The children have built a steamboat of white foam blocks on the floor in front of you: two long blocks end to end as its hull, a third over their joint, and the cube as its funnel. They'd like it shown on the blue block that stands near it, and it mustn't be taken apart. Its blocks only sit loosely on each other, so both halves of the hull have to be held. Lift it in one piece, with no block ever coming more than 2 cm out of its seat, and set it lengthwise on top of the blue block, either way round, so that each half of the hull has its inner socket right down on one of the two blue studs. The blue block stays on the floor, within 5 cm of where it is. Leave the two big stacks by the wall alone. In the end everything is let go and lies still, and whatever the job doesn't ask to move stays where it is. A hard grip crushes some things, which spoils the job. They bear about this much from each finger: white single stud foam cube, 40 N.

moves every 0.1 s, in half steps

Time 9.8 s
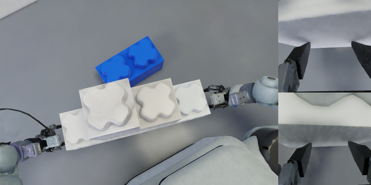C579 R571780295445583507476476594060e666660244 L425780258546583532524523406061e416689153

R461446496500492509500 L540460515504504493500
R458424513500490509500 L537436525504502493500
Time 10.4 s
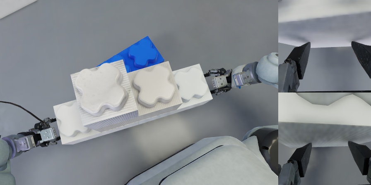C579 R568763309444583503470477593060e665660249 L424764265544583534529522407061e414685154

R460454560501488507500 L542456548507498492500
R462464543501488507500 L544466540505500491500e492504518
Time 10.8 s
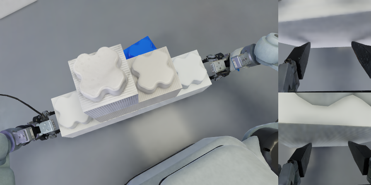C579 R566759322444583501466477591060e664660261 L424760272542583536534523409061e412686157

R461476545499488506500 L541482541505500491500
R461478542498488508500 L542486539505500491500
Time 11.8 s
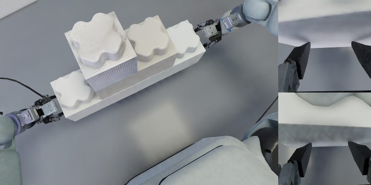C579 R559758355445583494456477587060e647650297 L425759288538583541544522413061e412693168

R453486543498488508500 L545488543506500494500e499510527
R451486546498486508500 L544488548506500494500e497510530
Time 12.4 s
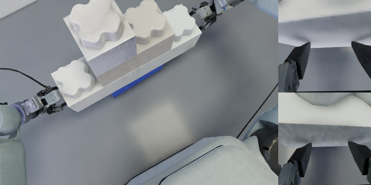C579 R556759373446583490450477583060e630647313 L426759297535583543550522416061e412696175

R451490523500490509500 L544490536507502492500
R448498524498490508500 L544498536505502491500
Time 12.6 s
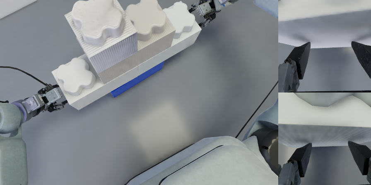C579 R555760376446583489449477583060e626648315 L426760299535583544551522417061e412697176

R448494515498490508500 L541496530506504494500
R451500505499492511500 L542498528506504494500e502506517
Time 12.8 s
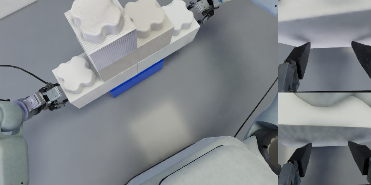C579 R554761379446583489448477582060e622649318 L426761300535583544552522417061e412698178

R452508501499492511500 L543506526506504494500e502508517
R452504496498492508500 L543504522504506493500
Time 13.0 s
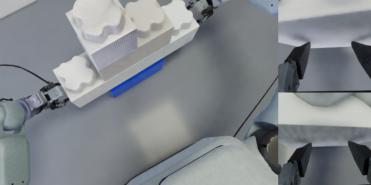C579 R554763381446584489447478582060e620651319 L427763301534583544552522418061e412698178

R451502489498492508500 L542502519505506491500
R450502486499494511500e491520504 L539502520507506492500
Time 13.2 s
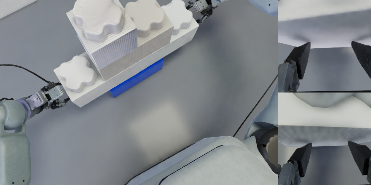C579 R554765381447584488447478582060e619652320 L426765302534583544552522418061e412698179

R452502483499494511500e494522503 L540504515506506494500
R452500483499494511500 L541502516506506494500
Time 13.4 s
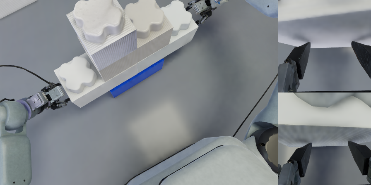C579 R554767381446584489447477582060e619654320 L426766302534583544552522418061e413699179

R453500485499494511500 L543500517506506494500
R452500483497492510500 L543500517506506494500
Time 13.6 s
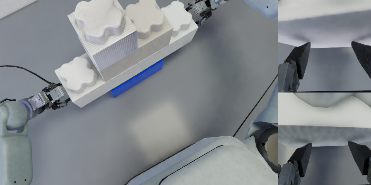C579 R554768382446584489447477582060e619655320 L427768302534583544553522418061e413699179

R451500482497492510500 L541500516507506492500
R451494482499494511500 L541496516507508492500
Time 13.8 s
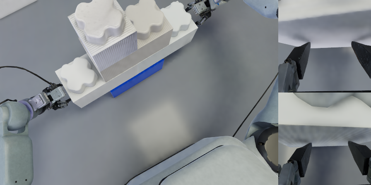C579 R554769382446584488447477582060e618655320 L426769302534583544552522418061e413700179

R451488482499494511500 L541488516506506494500
R452486483497494510500 L541484516506506494500
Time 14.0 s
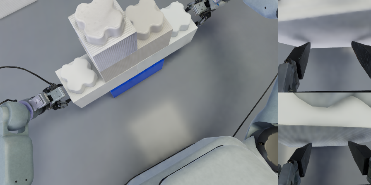C579 R554770382446583489447477582060e618655320 L426770302534583544553522418061e413700179

R453486481497494510500 L541484516506506494500
R452486483499494511500 L541484516506506494500
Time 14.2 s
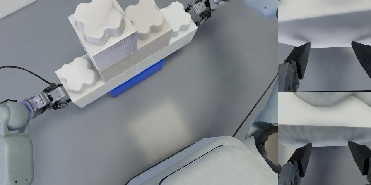C579 R554770382446583489448477582060e618655320 L426770302534583544553522418061e413700179

R452486483499492511500 L541484516506506494500
R453486481497492510500 L541484516506508494500
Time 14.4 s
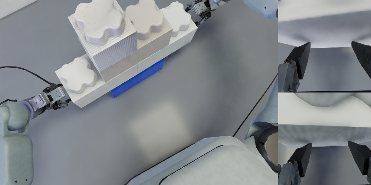C579 R554770382446583488447477582060e618656320 L426770302534583544553522418061e413700179

R453484481498494508500 L541484516506508494500
R451484482500494509500 L540484518507506492500
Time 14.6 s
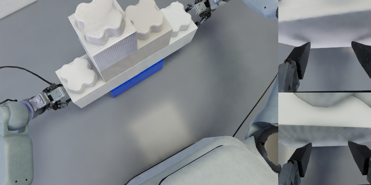C579 R554770382446584489447477582060e618655321 L426770302534583544552522418061e413700179

R451484482499494511500 L540484518507506492500
R452500480497494510500 L543498517507506492500
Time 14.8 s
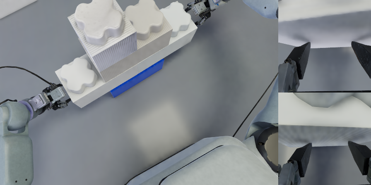C579 R554770382446584489447477582060e617656321 L426770302534583544552522418061e414700179

R450514479497492510500 L546512516507506492500
R450524479497492510500 L546522516504506493500
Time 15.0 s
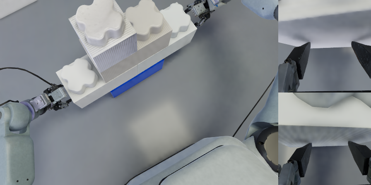C579 R554773382447584489447477582060e616657321 L426773302534583544553522418061e414701179

R450528479496494511500 L545524518506508494500
R450522479498494512500 L545520518507508492500
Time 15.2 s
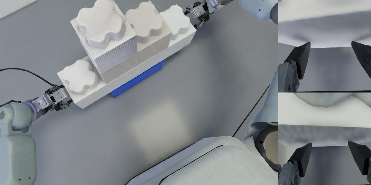C579 R554777381446583488447478582060e614660322 L426777302534583544552522418061e415702180

R450518479497494510500 L546516516505506491500
R457504483498494508500 L538506514504504493500
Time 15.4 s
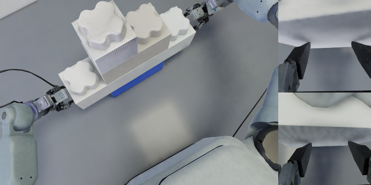C579 R554780381447584488447478582060e613661322 L427779302534583544552522418061e415703180

R464496487498494508500 L529498509505504496500
R486496497500496504500 L509500500501502498500
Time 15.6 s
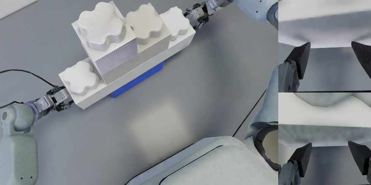C579 R554780382446583488447477582060e613662322 L427780302534583544553522418061e415703180

R505498507502500501500 L488502493500500500500
R526488519 L467490482
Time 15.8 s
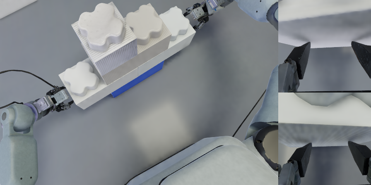C579 R555779382446583488447477581060e613662322 L426780301535582544552522417061e415703179

R549480532 L447480468
R549484532 L449482469
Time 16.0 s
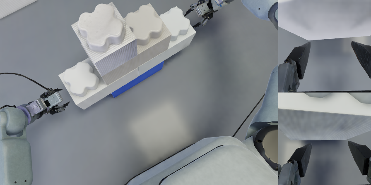C579 R560776385445583488447476581060e613662322 L420777298535582545552523418061e414700177

R549468532500502500521 L453464469499498502521
R550446533500500500521 L450444466500500500521
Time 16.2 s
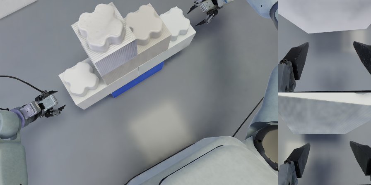C579 R564773388446583487446477581071e613663322 L416774294535583544552522418072e413697175

R547436535500502500536 L450432475500500500535
R533434527502502501525 L466436483500500500524
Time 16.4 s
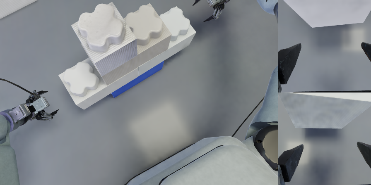C579 R569767391446583488447477582091e614661322 L411767292535583544552522418092e411694173

R515460515502502501515 L485462494502500501515
R502486505 L494486499
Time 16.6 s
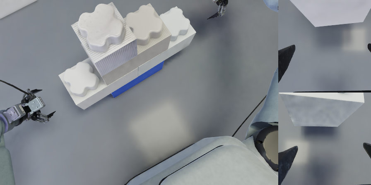C579 R570763392445583489447476582101e615660322 L410764291535583544552522418101e410692172

R497500496
R497500496
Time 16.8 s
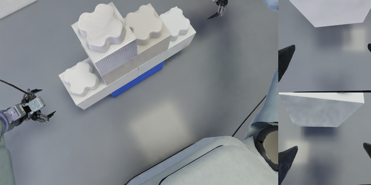C579 R570763392445583489447476582101e615660322 L410764291535583544552522418101e410692172

hold
hold
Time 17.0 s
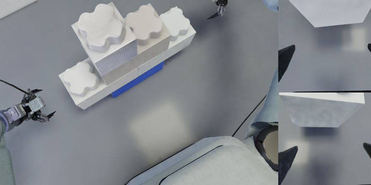C579 R570763392445583488447477582101e615660322 L410764291535583544552522418101e410692172

hold
hold
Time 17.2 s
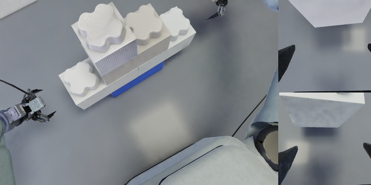C579 R570763392445583488447477582101e615660322 L410764291535583544552522418101e410692172

hold
hold
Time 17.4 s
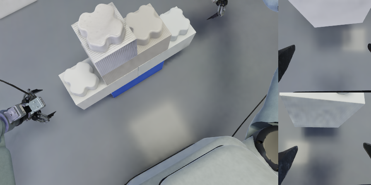C579 R570763392445583488447477582101e615660322 L410764291535583544552522418101e410692172

hold
hold
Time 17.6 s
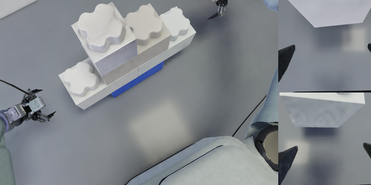C579 R570763392445583488447477582101e615660322 L410764291535583544552522418101e410692172

hold
hold
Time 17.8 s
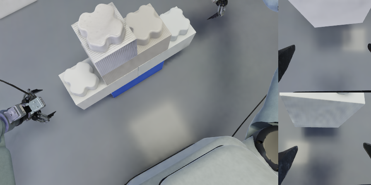C579 R570763392445583488447477582101e615660322 L410764291535583544552522418101e410692172

hold
hold
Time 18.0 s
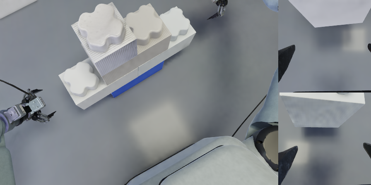C579 R570763392445583488447477582101e615660322 L410764291535583544552522418101e410692172

done
